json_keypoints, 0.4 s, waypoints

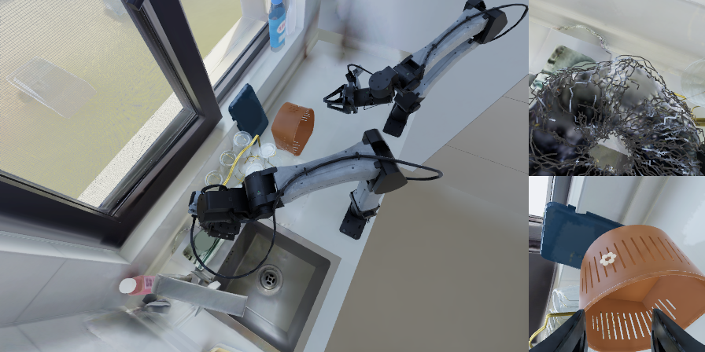R 252 -28 175, 89 21 -40, -30 -38 -88, 42. L 359 504 203, 55 20 -81, 37 -93 3, 82. Camera 124 560 818, 27 -33 -91, -87 -49 -8
{"right": {"points": [145.2, -53.4, 223.0, 261.4, -15.9, 202.2, 243.0, -39.4, 148.2]}, "left": {"points": [292.5, 480.5, 299.8, 377.8, 457.1, 204.1, 339.9, 551.4, 201.3]}}

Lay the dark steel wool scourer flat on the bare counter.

{"right": {"points": [161.1, -149.0, 298.4, 258.3, -101.2, 238.0, 236.2, -145.2, 199.9]}, "left": {"points": [251.1, 326.8, 341.2, 327.0, 298.0, 240.7, 301.3, 390.2, 240.5]}}
